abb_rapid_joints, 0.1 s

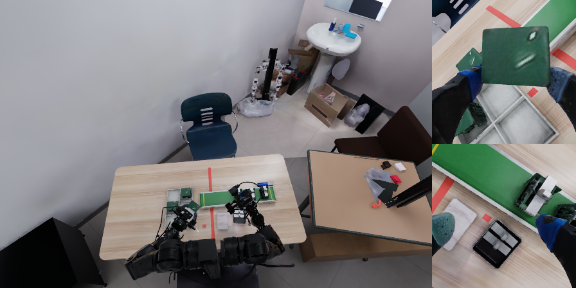R joints 9 33 -18 102 32 11 -63, 316 -127 162, 48 28 -83, 56 -83 4, 81. L joints 4 -54 43 104 -18 9 3, 282 116 154, 77 -45 -46, -62 -71 -34, 61. Camera -148 -29 1396, 57 -1 -82, -7 -100 -3
T_ROB_R: MoveAbsJ [8.6,32.6,-18.1,102.4,31.6,10.9,-63.3], vmax, fine, tool0;
T_ROB_R: g_MoveTo 80.6;
T_ROB_L: MoveAbsJ [4.0,-54.0,43.1,103.7,-18.3,9.5,2.8], vmax, fine, tool0;
T_ROB_L: g_MoveTo 60.8;

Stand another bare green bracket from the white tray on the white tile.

T_ROB_R: MoveAbsJ [3.8,38.0,-18.2,106.4,32.3,20.8,-54.4], vmax, fine, tool0;
T_ROB_R: g_MoveTo 81.6;
T_ROB_L: MoveAbsJ [-0.1,-57.6,46.3,99.4,-6.5,1.6,-10.3], vmax, fine, tool0;
T_ROB_L: g_MoveTo 19.2;
